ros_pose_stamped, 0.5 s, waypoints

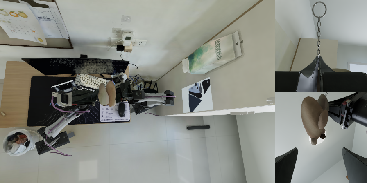R 91 -103 576, 21 51 84, 10 84 -53, 81. L 127 -14 705, 6 -25 97, -95 27 13, 1. Camera -3 -4 1347, 10 -27 -96, -37 -90 21
right_pose: {position: {x: 0.0912, y: -0.1029, z: 0.5756}, orientation: {x: -0.273, y: 0.089, z: -0.077, w: 0.955}}
right_gripper: {position: 0.0806}
left_pose: {position: {x: 0.1271, y: -0.0142, z: 0.7045}, orientation: {x: 0.118, y: -0.049, z: 0.592, w: 0.796}}
left_gripper: {position: 0.0007}

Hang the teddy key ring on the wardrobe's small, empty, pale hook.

right_pose: {position: {x: 0.0931, y: -0.0983, z: 0.6006}, orientation: {x: -0.271, y: 0.088, z: -0.077, w: 0.955}}
right_gripper: {position: 0.0800}
left_pose: {position: {x: 0.1263, y: -0.0142, z: 0.7051}, orientation: {x: 0.121, y: -0.050, z: 0.591, w: 0.796}}
left_gripper: {position: 0.0000}
